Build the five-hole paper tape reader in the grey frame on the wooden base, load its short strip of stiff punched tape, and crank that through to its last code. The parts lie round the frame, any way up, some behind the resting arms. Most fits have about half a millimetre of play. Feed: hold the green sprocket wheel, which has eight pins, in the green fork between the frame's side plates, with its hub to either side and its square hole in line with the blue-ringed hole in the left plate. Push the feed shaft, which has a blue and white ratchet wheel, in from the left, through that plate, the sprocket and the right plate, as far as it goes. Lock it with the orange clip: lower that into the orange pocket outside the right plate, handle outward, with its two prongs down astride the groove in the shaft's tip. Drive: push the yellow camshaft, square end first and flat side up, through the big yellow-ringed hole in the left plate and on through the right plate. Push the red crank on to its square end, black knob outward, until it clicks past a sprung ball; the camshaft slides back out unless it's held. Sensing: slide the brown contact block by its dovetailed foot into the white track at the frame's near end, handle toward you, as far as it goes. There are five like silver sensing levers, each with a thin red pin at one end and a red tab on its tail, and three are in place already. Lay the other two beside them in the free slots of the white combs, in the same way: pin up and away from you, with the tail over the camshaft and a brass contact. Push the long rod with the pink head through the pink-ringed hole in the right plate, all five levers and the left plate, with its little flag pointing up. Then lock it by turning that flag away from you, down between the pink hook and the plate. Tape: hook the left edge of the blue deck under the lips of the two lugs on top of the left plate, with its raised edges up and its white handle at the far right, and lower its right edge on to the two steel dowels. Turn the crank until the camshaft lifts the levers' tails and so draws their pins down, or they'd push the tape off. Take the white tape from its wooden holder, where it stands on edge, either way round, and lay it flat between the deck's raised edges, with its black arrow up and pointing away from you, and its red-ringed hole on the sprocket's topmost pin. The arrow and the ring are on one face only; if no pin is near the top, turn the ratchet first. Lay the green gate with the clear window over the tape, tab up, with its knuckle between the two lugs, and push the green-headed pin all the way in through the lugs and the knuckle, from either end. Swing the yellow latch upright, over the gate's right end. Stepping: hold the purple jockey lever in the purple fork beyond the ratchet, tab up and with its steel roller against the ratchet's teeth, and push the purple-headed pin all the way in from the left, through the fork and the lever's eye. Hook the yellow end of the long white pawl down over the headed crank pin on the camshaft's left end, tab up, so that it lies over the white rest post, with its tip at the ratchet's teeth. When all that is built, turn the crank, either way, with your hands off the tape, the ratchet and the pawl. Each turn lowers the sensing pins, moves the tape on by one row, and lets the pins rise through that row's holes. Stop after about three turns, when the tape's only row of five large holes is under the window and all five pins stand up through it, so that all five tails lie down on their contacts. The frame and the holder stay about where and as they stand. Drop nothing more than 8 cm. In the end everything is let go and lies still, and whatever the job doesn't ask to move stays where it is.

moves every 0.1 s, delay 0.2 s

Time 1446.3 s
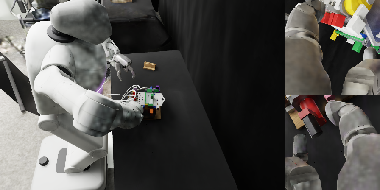C546 R486722430528543586587451497038e468620349 L476729508517575436598482505067e409641575

L498501503
L497501503
L497502502501500500500
L498502503
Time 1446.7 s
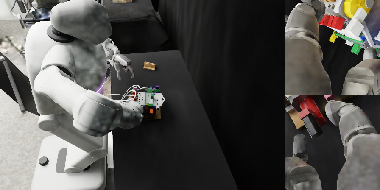C546 R486722430528543586587451497038e468620349 L475730509516576437598483505067e408640575

L498501503501500500500
L497501502
L498501501
hold
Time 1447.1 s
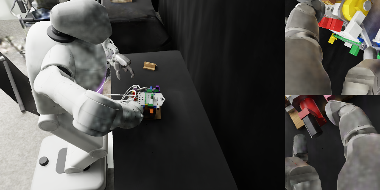C546 R486722430528543586587451497038e468620349 L474731510516577438599484505067e408640575

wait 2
R499506500
R498512501
R498513501
R498512501
